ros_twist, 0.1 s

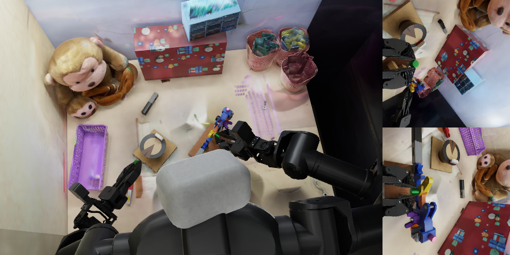R 380 -107 152, 53 52 -67, 73 -69 5, 14. L 295 190 205, 80 -57 -20, -28 -65 71, 13. Camera 6 15 1266, 35 -2 -93, -10 -99 -2

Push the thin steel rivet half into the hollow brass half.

right_twist: {linear: {x: 0.000, y: 0.000, z: 0.000}, angular: {x: 0.00, y: 0.00, z: 0.00}}
right_gripper: {position: 0.000}
left_twist: {linear: {x: 0.047, y: -0.069, z: 0.015}, angular: {x: -0.30, y: 0.01, z: -0.06}}
left_gripper: {position: 0.000}
